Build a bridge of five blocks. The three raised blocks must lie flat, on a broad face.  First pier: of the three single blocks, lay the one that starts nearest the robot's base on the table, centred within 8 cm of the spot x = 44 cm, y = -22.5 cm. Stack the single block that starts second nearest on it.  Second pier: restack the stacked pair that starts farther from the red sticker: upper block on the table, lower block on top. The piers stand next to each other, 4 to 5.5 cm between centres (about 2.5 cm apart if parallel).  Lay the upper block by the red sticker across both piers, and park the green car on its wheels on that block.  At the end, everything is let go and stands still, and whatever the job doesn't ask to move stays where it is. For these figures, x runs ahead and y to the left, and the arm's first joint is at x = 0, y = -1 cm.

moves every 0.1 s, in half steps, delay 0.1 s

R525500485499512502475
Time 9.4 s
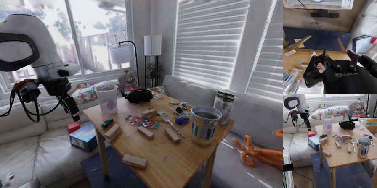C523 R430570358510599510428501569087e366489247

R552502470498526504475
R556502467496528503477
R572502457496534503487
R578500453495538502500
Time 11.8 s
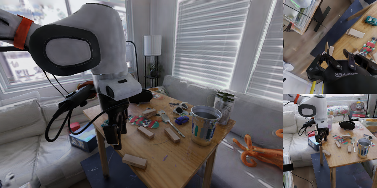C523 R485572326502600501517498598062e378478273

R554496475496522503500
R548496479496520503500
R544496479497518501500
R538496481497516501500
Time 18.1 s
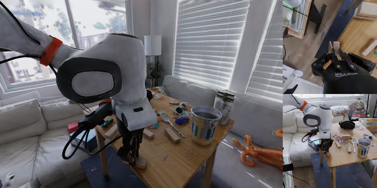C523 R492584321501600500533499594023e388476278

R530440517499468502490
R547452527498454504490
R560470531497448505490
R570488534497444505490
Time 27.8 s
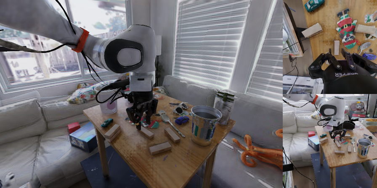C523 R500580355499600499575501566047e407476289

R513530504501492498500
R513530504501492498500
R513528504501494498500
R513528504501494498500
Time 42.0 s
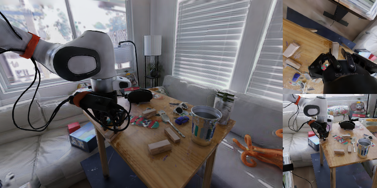C523 R468582352500600500408500539047e387476273

R504506506
R502502505
hold
hold
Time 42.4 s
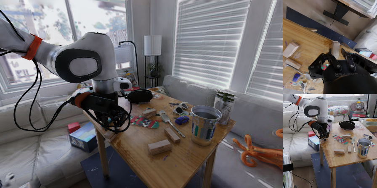C523 R468583353500600500409500541047e387476274

R500498500500500500460
R500498500500500500460
R501498498500500500460
R501498498500500500466
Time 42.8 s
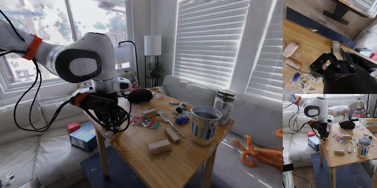C523 R468583353500600500409500541025e387476274

R501498498500500500476
R501498498500500500477
R501498498500500500477
R501498498500500500477
R501498498
R501498498
R501498498
R501498498
R501476498
R501454498
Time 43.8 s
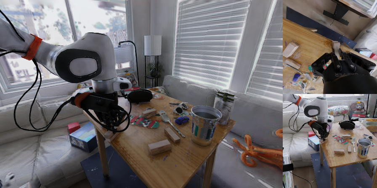C523 R469582353501600500409500541023e387476274

R526442492499516502490
R550440484499532502490
R575456478499544502490
R590476475498548504490
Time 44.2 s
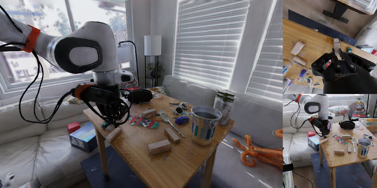C523 R475573352502600502416501554023e387476274

R572494479496536505490
R578504480495536506490
R585508481495540506490
R570506483494532504490
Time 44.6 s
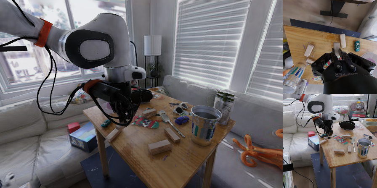C523 R485572350501600503426499568023e391475277

R578508480494536504490
R586510479494540504490
R574508480494532504490
R581518479494534504490
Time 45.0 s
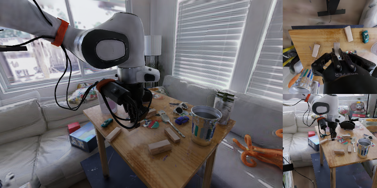C523 R495572348501600503440498580023e398475282

R581524479492536503490
R571526481493532501490
R559536484493530501490
R548542488496526500490
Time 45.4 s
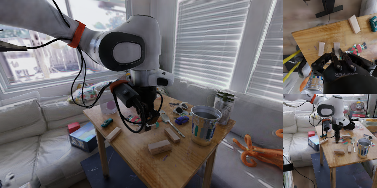C523 R504576346499600502456498590023e405476285

R538544490496524500490
R534540490494520499490
R527532491494516499490
R522528491495510497490
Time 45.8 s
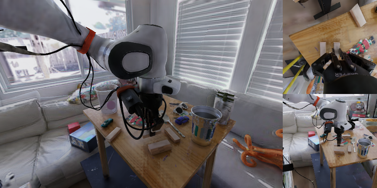C523 R507581346499600502465498594023e409476287

R520524492496504498490
R516526490
R514526489
R511528490
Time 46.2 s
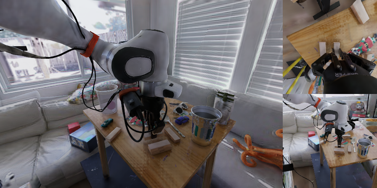C523 R508583346499600502467498594023e411477288

R510526489
R508522488
R506516487
R506512487
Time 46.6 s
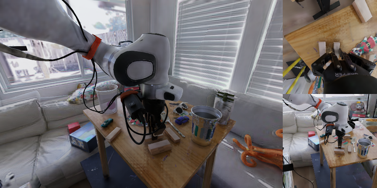C523 R509585346499600502467498594023e412477289

R504512487
R503510488
R502508492
R501504498
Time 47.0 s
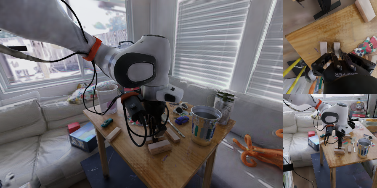C523 R509586345499600501466499594023e412477289

hold
hold
hold
R499500502500500500514
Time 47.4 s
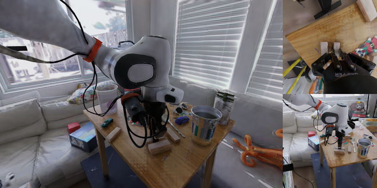C523 R510586345500600500467500594023e412477289

R499500502500500500513
R499500502500500500513
R499500502500500500506
hold
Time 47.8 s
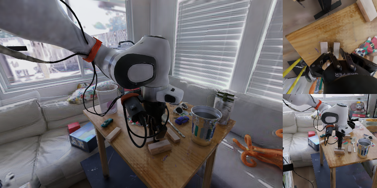C523 R510586345500600500467500594036e412477289

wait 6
R499470502
R499440502
R476428504500484500500
R451424505499470502500
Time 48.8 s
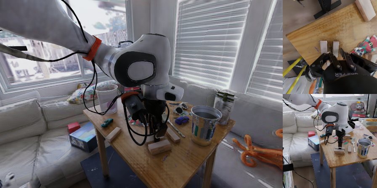C523 R510582346501600501466500594036e411477288

R423442507499456502500
R407460508499448502500
R396478508499444502500
R389488504498442504500
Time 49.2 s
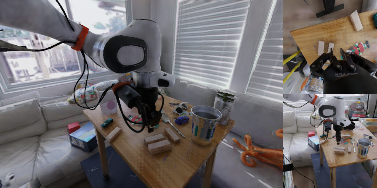C523 R501576349501600501447500585036e404476285

R387492503498442504500
R389492504499442502500
R416492499499458502500
R423492498501460503500
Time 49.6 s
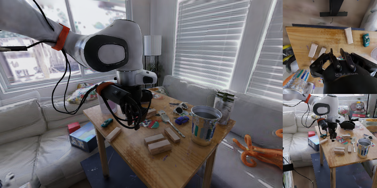C523 R486575351501600499426501567036e396475280

R430494497501462503500
R432494498501464503500
R443494499501472503500
R447494499501476503500
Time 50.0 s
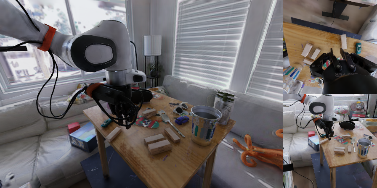C523 R480576352502600499418502557036e392475277

R452496499501476503500
R456496499502478505500
R459496498502480505500
R462496500502482505500
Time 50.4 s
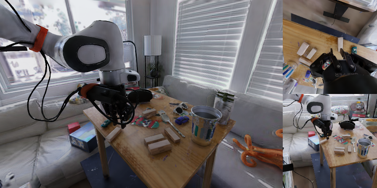C523 R476576352502600499413502550036e389476275

R462496500502482505500
R462496501502482505500
R462496500502484505500
R469494500503488504500
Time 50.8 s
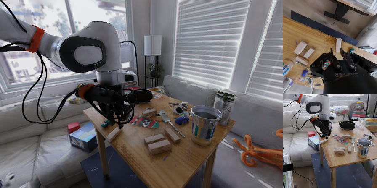C523 R473576352502600499410502544036e388476274

R474494499503492504500
R479494499503494504500
R481494498502494505500
R482494500502494505500
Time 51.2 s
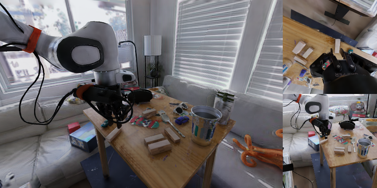C523 R472576352502600499410502543036e387476273

R482494500502494505500
R486494498
R491496496
R496498494
